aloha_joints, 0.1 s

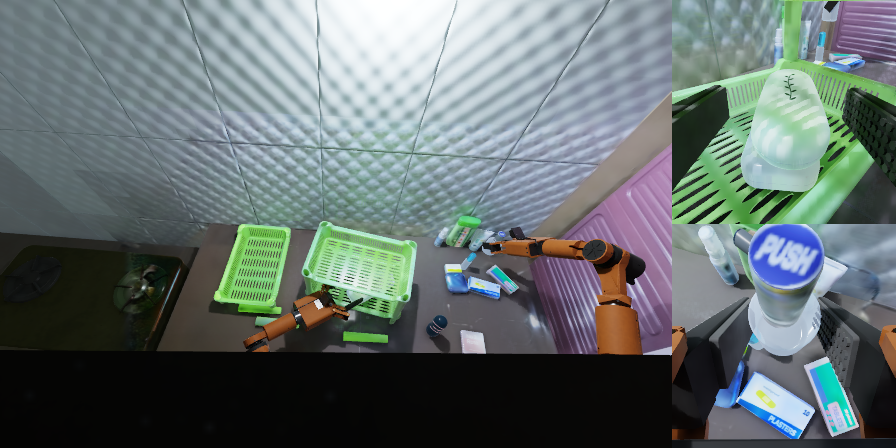R joints 111 -65 -78 -71 38 68 -34, 550 -501 157, 56 13 -82, 22 -98 0, 40. L joints -85 -96 133 -49 28 -31 -15, 421 -59 95, 52 -84 -18, -85 -53 1, 71. Torso joints 197. Base. Camera 57 0 944, 59 0 -81, 1 -100 0
[-1.486, -1.675, 2.315, -0.860, 0.497, -0.533, -0.263, 0.98, 1.938, -1.128, -1.359, -1.246, 0.656, 1.194, -0.588, 0.55, 0.197, 0.000, 0.000, 0.000]

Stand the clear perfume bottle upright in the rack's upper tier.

[-1.452, -1.641, 2.327, -0.939, 0.507, -0.504, -0.283, 1.00, 1.927, -1.125, -1.356, -1.338, 0.643, 1.264, -0.530, 0.45, 0.197, 0.000, 0.000, 0.000]
